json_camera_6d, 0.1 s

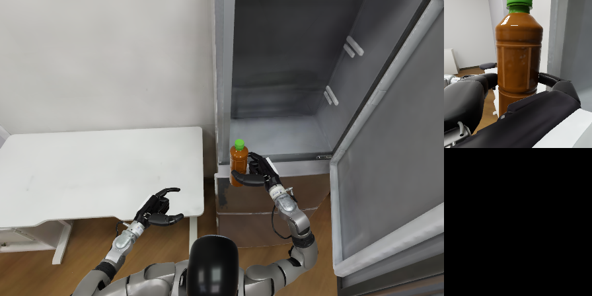R 60 58 817, -95 -28 14, 31 -71 64, 58, tips -2 72 196, 1 150 198, -6 101 122, -28 105 122, -47 110 119. L -168 204 862, 97 -24 8, -23 -77 60, 94, tips 19 52 197, 23 165 202, 23 99 124, 44 101 121, 65 103 122. Camera 1087, 1 -62 -78
{"right": {"position": [0.060, 0.058, 0.817], "rotation": [0.080, -0.649, -0.757, 0.307, -0.706, 0.638], "gripper": 0.058, "thumb": [-0.002, 0.072, 0.196], "index": [0.001, 0.150, 0.198], "middle": [-0.006, 0.101, 0.122], "ring": [-0.028, 0.105, 0.122], "little": [-0.047, 0.110, 0.119]}, "left": {"position": [-0.168, 0.204, 0.862], "rotation": [0.082, 0.597, 0.798, -0.235, -0.767, 0.597], "gripper": 0.094, "thumb": [0.019, 0.052, 0.197], "index": [0.023, 0.165, 0.202], "middle": [0.023, 0.099, 0.124], "ring": [0.044, 0.101, 0.121], "little": [0.065, 0.103, 0.122]}}

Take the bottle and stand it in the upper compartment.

{"right": {"position": [0.090, 0.014, 0.799], "rotation": [0.099, -0.599, -0.795, 0.414, -0.701, 0.580], "gripper": 0.020, "thumb": [-0.002, 0.072, 0.196], "index": [0.001, 0.151, 0.198], "middle": [-0.006, 0.101, 0.122], "ring": [-0.028, 0.105, 0.122], "little": [-0.047, 0.110, 0.119]}, "left": {"position": [-0.179, 0.212, 0.873], "rotation": [0.072, 0.607, 0.791, -0.286, -0.748, 0.600], "gripper": 0.101, "thumb": [0.019, 0.053, 0.197], "index": [0.023, 0.165, 0.202], "middle": [0.023, 0.099, 0.124], "ring": [0.044, 0.101, 0.121], "little": [0.065, 0.103, 0.122]}}
